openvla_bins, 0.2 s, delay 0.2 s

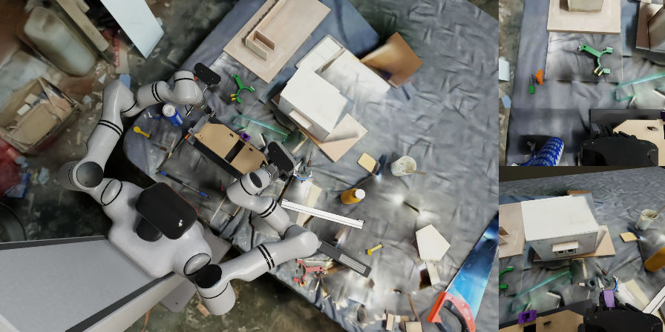R 117 1 1145, 39 -17 90, 63 76 -14, 18. L -156 -203 1246, 8 7 99, 80 59 -11, 6. Camera 1321, 0 -17 -98

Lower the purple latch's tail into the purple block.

110 114 136 127 127 120 0 128 128 128 128 128 128 24
